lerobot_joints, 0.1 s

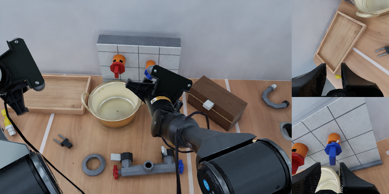R joints 21 83 -32 30 -24 10, 373 -22 157, 90 21 -39, 0 -88 -48, 30. L joints 37 73 -63 -23 56 105, 285 297 227, 58 7 -81, -67 -52 -53, 25. Camera -133 -41 702, 64 4 -77, 6 -100 0
{"right_j1.pos": 21.4, "right_j2.pos": 82.9, "right_j3.pos": -32.1, "right_j4.pos": 29.9, "right_j5.pos": -24.1, "right_j6.pos": 9.7, "right_grip.pos": 33, "left_j1.pos": 37.2, "left_j2.pos": 72.9, "left_j3.pos": -63.0, "left_j4.pos": -23.4, "left_j5.pos": 56.2, "left_j6.pos": 105.1, "left_grip.pos": 27}

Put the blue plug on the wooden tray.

{"right_j1.pos": 21.6, "right_j2.pos": 82.9, "right_j3.pos": -32.1, "right_j4.pos": 31.3, "right_j5.pos": -25.1, "right_j6.pos": 8.9, "right_grip.pos": 32, "left_j1.pos": 37.6, "left_j2.pos": 71.8, "left_j3.pos": -63.3, "left_j4.pos": -24.4, "left_j5.pos": 56.7, "left_j6.pos": 104.8, "left_grip.pos": 28}
